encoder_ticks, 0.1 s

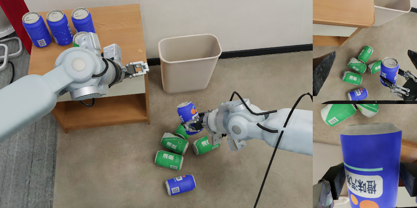R joints 29 30 -95 105 -77 16 -17, 522 -198 292, 50 33 -80, -41 91 12, 65. L joints 152 54 -122 -96 -151 19 -53, 597 -24 503, 46 -41 -79, -8 -90 42, 95. Camera 86 1 1193, 50 -9 -86, -17 -98 0
2383,2389,964,3243,1177,2233,1859,65,3782,2658,665,953,328,2267,1446,95

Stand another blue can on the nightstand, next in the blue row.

2375,2398,1000,3255,1110,2229,1882,23,3815,2645,668,939,337,2274,1495,96
